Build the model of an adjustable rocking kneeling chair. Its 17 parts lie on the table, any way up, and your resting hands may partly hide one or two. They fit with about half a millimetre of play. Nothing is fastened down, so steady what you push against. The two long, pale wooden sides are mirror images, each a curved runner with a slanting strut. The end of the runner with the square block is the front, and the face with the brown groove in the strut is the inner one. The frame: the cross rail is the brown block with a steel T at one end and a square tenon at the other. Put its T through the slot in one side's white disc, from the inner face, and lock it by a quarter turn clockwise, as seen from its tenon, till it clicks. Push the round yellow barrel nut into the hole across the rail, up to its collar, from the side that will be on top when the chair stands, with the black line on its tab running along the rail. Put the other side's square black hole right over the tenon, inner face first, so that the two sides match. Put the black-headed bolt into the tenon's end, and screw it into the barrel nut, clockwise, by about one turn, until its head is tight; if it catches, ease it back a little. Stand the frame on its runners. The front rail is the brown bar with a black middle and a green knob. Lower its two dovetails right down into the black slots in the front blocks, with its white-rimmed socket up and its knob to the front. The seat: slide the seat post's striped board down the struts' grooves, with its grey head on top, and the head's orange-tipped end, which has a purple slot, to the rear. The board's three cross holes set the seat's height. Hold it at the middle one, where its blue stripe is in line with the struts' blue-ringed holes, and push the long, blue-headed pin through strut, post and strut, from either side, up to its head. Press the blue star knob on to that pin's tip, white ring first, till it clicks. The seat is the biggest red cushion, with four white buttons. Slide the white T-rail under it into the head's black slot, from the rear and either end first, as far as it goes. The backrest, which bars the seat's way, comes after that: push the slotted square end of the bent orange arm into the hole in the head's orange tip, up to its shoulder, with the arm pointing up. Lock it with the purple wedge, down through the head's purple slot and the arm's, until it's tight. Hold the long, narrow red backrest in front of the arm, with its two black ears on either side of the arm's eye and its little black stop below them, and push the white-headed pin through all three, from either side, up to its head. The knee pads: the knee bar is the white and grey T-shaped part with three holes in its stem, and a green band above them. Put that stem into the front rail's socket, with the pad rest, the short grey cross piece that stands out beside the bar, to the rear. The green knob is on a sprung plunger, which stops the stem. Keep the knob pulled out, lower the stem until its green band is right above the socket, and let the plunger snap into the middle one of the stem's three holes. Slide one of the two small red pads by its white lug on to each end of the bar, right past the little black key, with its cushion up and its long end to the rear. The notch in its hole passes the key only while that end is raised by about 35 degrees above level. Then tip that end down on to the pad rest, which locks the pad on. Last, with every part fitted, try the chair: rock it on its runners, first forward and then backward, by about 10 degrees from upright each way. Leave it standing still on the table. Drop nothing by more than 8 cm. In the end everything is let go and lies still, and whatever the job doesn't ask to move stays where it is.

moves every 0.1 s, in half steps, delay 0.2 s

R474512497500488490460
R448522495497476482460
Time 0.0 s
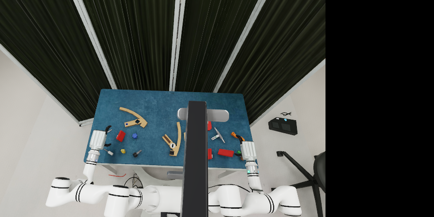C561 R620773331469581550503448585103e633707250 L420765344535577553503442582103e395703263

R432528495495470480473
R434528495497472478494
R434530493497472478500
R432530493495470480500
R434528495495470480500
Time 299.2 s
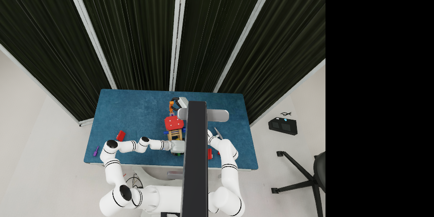C561 R517764397411545506484457589015e587722307 L531805323505597475599500517018e436721309

R503502488
R501504484
R501506484
R499510484
R499512484 L498498504
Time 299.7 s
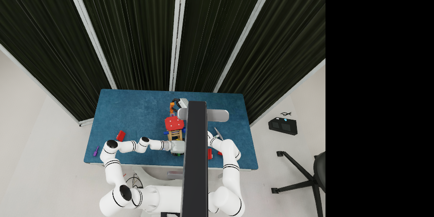C561 R518763394411544507485456588015e590721306 L531806323505597475599500517018e436721309

R497514484 L498498504
R497512484 L498498504
R497512488 L498500506
R498512490 L498500506
R496512492 L498500508
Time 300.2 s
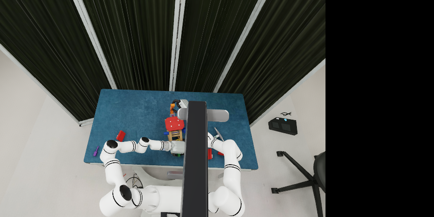C561 R519763393410544507486456588015e591721306 L531805322505597475599500517018e436721309

R496512492 L498500508
R496512492 L498500508
R496510492 L498500508
R496510492 L498500508
R496510494 L498500508
R496510494502496498491 L498500508
R496508494 L498500508
R496508492504498498491 L498500506
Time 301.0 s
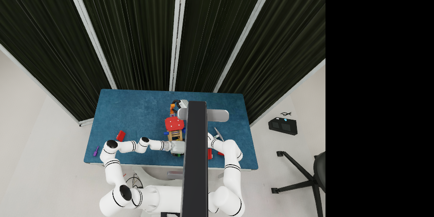C561 R519764392410544506484455588015e591722305 L531805322505597475599499517018e436721309

R500502496506500500491 L498502504
R500502494
R502504492
R502506490
R502508490
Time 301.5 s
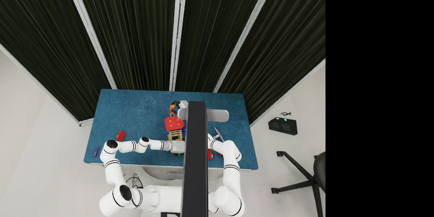C561 R519764391410544508484452587015e591723305 L531805323505597475599499517018e436721309

R499508488
R499510488 L500500504
R500512490 L500498504
R498512492 L498498506
R498512492 L498498506
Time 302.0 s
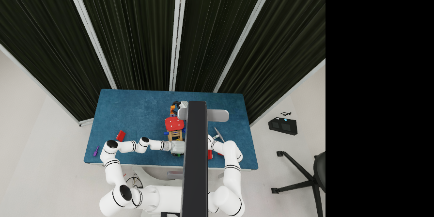C561 R519763390410543509485452586015e592723305 L531806322505597475599500516018e436721309

R498512492 L498498506
R498512492 L498498506
R496512494 L498498508
R496512494 L498498508
R496512494 L498498508
R496512494 L498498508
R496512494 L498498508
R496512494 L498498508
R496512494 L498498508
R496512494 L498498508
R496512494 L498498508
R496512494 L498498508
R496512494 L498498508
R496512494 L498500508
R496512494 L498500508
R496512494 L498498508
R496512494498498496535 L498498508502498502534
R496512494498498496535 L498500508502498500534
R496512494498498496521 L498500506502498500521
R500500498500498500505 L504498492498502498506
L506496490
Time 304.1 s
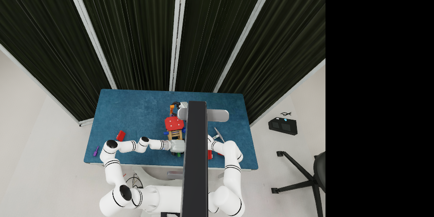C561 R519765389411544507484453587036e592723304 L530806325504597476598500519039e436721309

L506498490
L505498488
L506498490
L506498490
L505498488
L505496488
R524496503 L504472494
R548494506 L502450502
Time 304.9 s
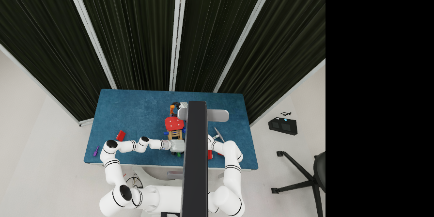C561 R519765389411544506483453587037e593722304 L530806325504597476598500518039e436719309

R567488509 L500434510
R568482505 L501428512
R564474493502500498507 L496426510498500500483
R557472481504498496507 L490426508496496502483
R533480486504498498505 L492456502498498502492
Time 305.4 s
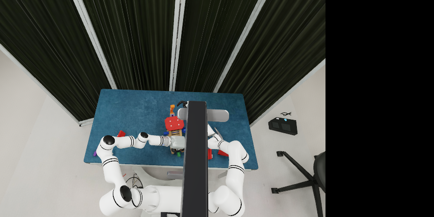C561 R534761388411545506482453586039e600718303 L529788328504597475598501519034e434706312

R508488468508492496500 L482472495494492506500
R489492438514484493500 L469472487486484511500
R491492444512486493500 L474474491490486508500
R487494447512486493500 L472486493490486508500
R483494439516484493500 L467492486488482509500
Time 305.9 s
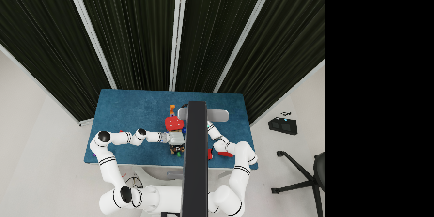C561 R535759378413550502472447580040e606714300 L523781328502595469595508530029e431694312

R481496433516482493500 L463494490488480509500
R481494435516482491500 L463504490490478506500
R481494433516482491500 L460514492490476506500
R481494437514484493500e517498487 L463516490490478504500
R483502437514480489500e514494489 L458520492490474504500
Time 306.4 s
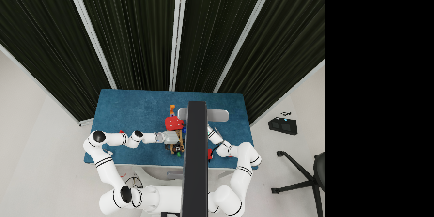C561 R530758361418557496455440566040e609712299 L514781327502592462586518547029e426689309

R485506435515476485500 L451524488490468504500
R490504456510484490500 L467516490492478502500
R492512464507484488500 L468518492492478502500
R494522462509478482500 L457522490490472504500
R496532462509474476500 L443530489488464507500e475512479
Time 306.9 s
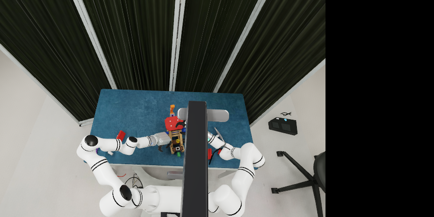C561 R528761348426567489438440552040e610709298 L503786327508590457572524565029e419693304

R501536470507474476500 L447528489488464507500e477510481
R503538474507472474500 L443530491492468508500
R503540474507472474500 L445530489490466506500
R501538472507474474500 L447528489488466505500
R503540472507474474500 L447528489488464505500
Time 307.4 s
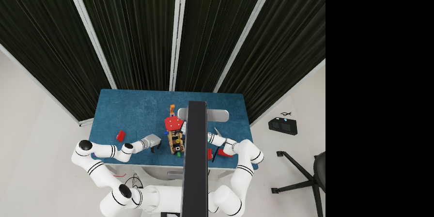C561 R528769341445581479418453533040e606705302 L489793326516587454549534581029e414696299

R503540472507472474500 L447530489488464505500
R501540474507472474500 L449530486488466505500e492512490
R499542470505472474500 L449528488488466507500e494508492
R501542470505474474500 L447528489490466508500
R501542470505474474500 L447526489492464504500
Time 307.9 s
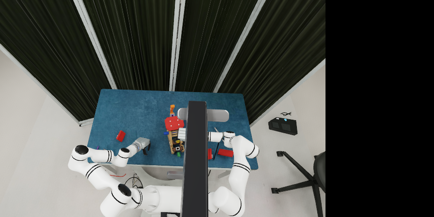C561 R529780334471592473404473510040e599701306 L474800325526585453518543588029e409700294

R499542470505474474500 L445522487494466502500
R499542472505472474500 L441512489500466502500
R501542472505472474500 L441506489504466502500
R499542476505482484500 L443500491508468500500
R499540482502492492500 L451498490510474500500
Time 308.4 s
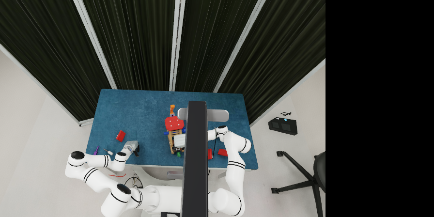C561 R530791327500597474401496487040e590699310 L458805324537585462487545589029e405704288

R499536484 L462496492508480500500e484504465
R500520492 L482498495504490498500e493498486
R498508496 L486498495504494500500
L486498493504492498500
L486500491502490498500
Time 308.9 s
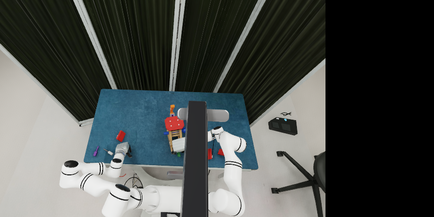C561 R530797324505597475401500483040e587701311 L448804324541588475472538588029e400706279

L490500492502492498500
L494498496502494500500
L496498496502494498500
L498498496504494498500
L494500496504494498500
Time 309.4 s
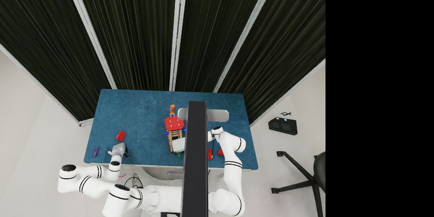C561 R530797324504597475401500483040e587701311 L443804323542589481464535586029e399707275

L500500496
L506500496
L510500498
L510500498
L510500498
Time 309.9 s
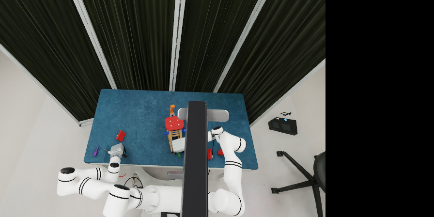C561 R530797324504597475401500483041e587701311 L441804323543589484462534586029e398708273

L510500498
L510500498
L508500498
L506500498
L504500498
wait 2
R502494502 L472498497506486500500
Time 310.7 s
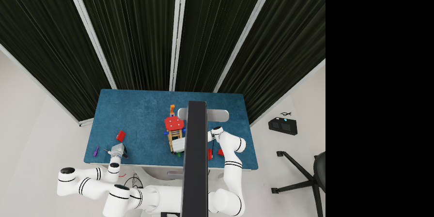C561 R530797324504597475401500483041e587701311 L442803323544588483463535586029e398708271

R504488506502498502500 L442494497512472501500
R504490504 L450496496508478504500
R502496502 L452496496508478502500
L442494499512472501500
L450498496508478504500
L452496496510478502500
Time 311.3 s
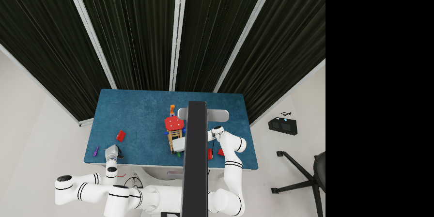C561 R530796325504597475402499483041e587701311 L430802322545589501444527578029e396710263

L440492499514472501500
L450496494508480504500
L454496496508478502500
L440494499512470501500
L450496496508478504500
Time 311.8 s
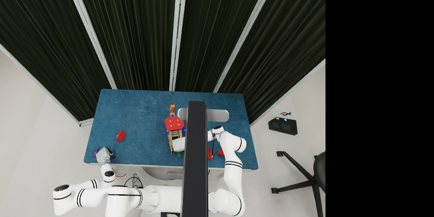C561 R530796325504597476402499482041e587701311 L419801321543589518430520568029e396712254

L454496496508480502500
L440494499512472501500e503508486
L452496496508478504500
L454496496508480504500
L440496497514472501500
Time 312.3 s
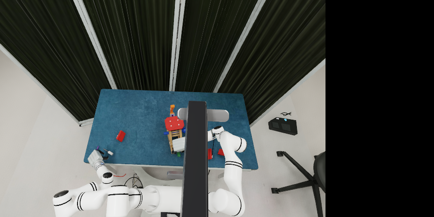C561 R530796325504597476402499482041e587700311 L404800320535587534416513553029e397715249

L450498494508478504500
L456508492510482504500
L443516491518476503500
L453516488512482503500
L468518492510488502500
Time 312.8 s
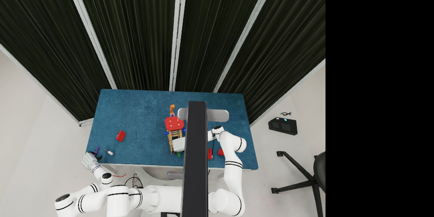C561 R530796325504597476402499482041e587700311 L390801319524582552406506534029e399720245

L466520494512486501500
L465522486510486504500
L474518493510490504500
L484512495506494502500
L494514502
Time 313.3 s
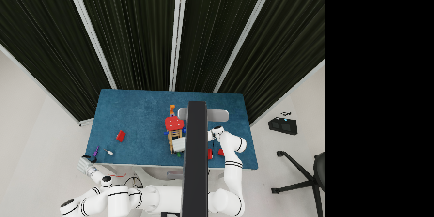C561 R530796325504597476402499482041e587700311 L383805317517577561403501525029e402726242

L496514508502498500500
L498514510
L498512510
L498512510502500502500
L498512510504498502500
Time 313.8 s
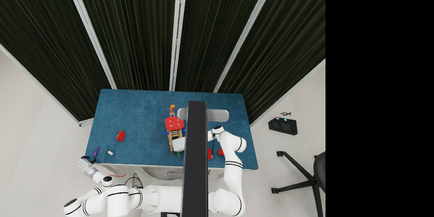C561 R530796325504597476402499482041e587700311 L381809318515577562403501523029e404730242

L500512508
L500506504
hold
hold
hold
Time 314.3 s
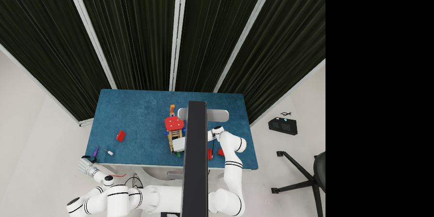C561 R530796325504597476402499482041e587701311 L381811319514576564402500522029e406732244

R502514496 L502510510
R502524494 L505518516
R502528492 L509520520
R502520496 L507512512
R502518496 L504510510
R502516498 L502512508
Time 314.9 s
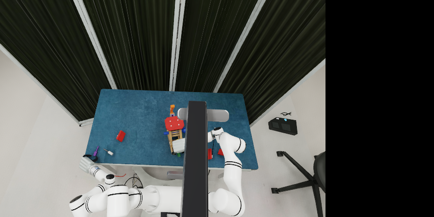C561 R531800324503597475402499482041e587704311 L382814322514576564403500522028e407735246

R502518496 L502512510
R502518496 L502512510
R502518494 L502510510
R502516498 L502510508
R502510498 L500506504
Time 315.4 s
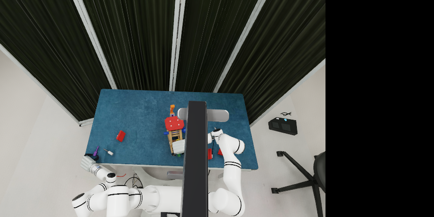C561 R531803323503597475402499482041e587707310 L383816324514576564402500522028e408737248

R502506500
R502504498500502498460 L500500500500500500473
R502504498500502498460 L500500500500500500473
R500502500500500500483 L500500500500500500491
R500500504500500500488 L500500500500500500491
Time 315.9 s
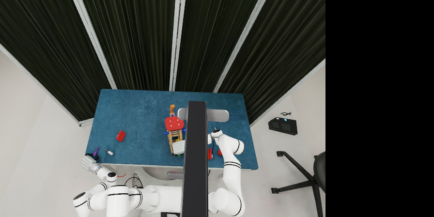C561 R531805322504597475401500483018e587708310 L383817325514576564402500522014e409737249

R500500502500500500488 L500500500500500500491
R502502500500500498488
hold
hold
hold
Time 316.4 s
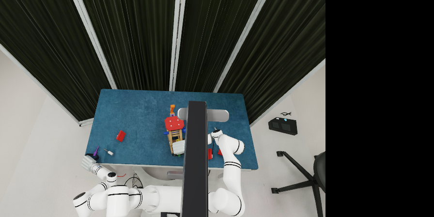C561 R531804322504597475401500483018e587707310 L383817325514576564402500522014e408736249

hold
L500468500
L502436502
L504414504500502508491
L514412505501506512491
L535410512501514520491
L545408518501518526491
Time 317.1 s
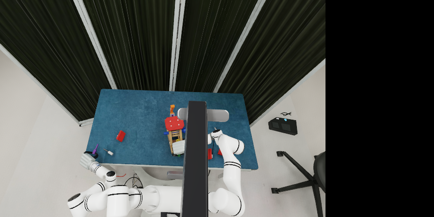C561 R531804322504597475401500483018e587707310 L386803326514576563403497526014e405732248

L555424521501522528491
L555436523503522528491
L561456523501522528491
L565466527501524528491
L543482516503514518491
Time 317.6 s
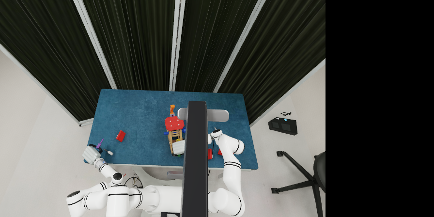C561 R531804322504597475401500483018e587707310 L401784332506579561415472545014e405732252

L541484516503514518491
L551480520499520526491
L541484518501516516491
L539484516503514518491
L551480520501520526491
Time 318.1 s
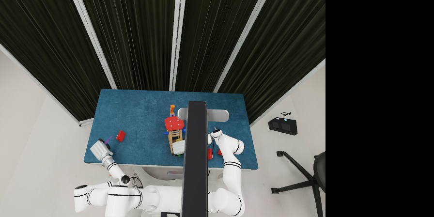C561 R531805322504597475401500483018e587707310 L412780336503579562427459555014e408736258

L545484518503516516491
L541482516503514518491e512514499
L551480518499518526491e514516501
L543484516501516516491
L541484516503516516491
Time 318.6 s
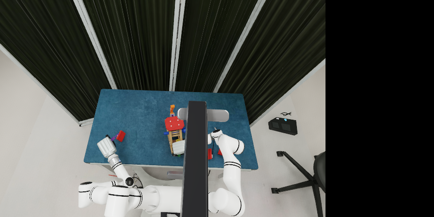C561 R531805322504597475401500483018e587707310 L424775341495578562447445565014e411739263

L551480520501520526491
L543484516501516518491
L543484516501516516491e506506504
L553480521501520526491e506504510
L541484516503514516491
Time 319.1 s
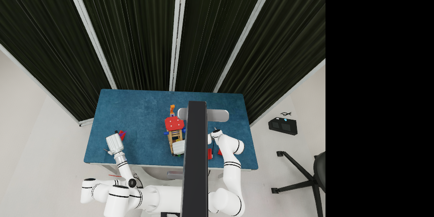C561 R531805322504597475401500483018e587707310 L433772345491577563465438571014e412740267

L541484516501516516491
L553480519499520526491
L543484516501516518491
L543484516503516516491
L553480521501520526491
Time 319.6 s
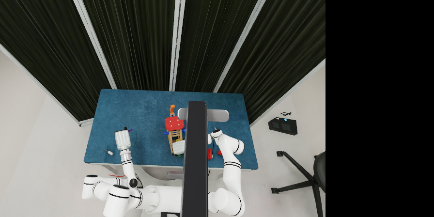C561 R531805322504597475401500483018e587707310 L445767349487575565488433574014e414739271

L543484516501516518491
L543484516501516516491
L551480520501520526491
L541484514501516518491
L541484516501516518491
